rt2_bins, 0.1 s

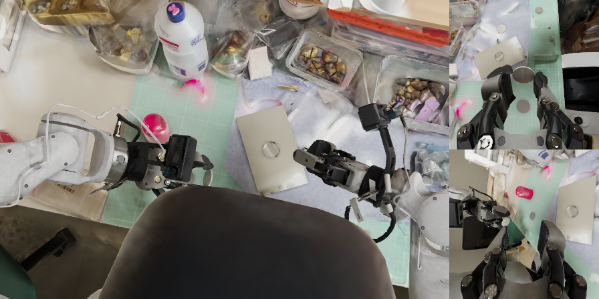R 350 -92 185, 29 88 -38, 32 -47 -82, 46. L 283 71 147, 8 -86 -50, -100 -5 -7, 29. Camera 150 4 1100, 19 4 -98, 20 -98 0

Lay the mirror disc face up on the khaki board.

0 126 131 127 130 130 131 159 130 125 129 124 128 128 224
